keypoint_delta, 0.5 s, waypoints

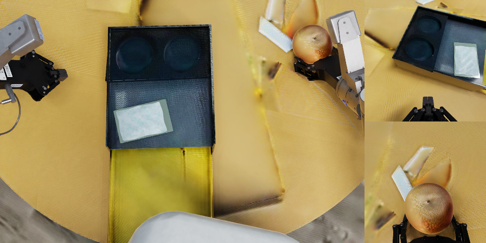R 273 1021 419, -23 70 67, 95 0 32, 67. L -217 907 336, 66 71 25, 36 0 -93, 0. Camera 1046, 0 96 26, 100 0 0

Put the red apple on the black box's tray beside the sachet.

R501501500506500501498500498 L500500500500500500500500500
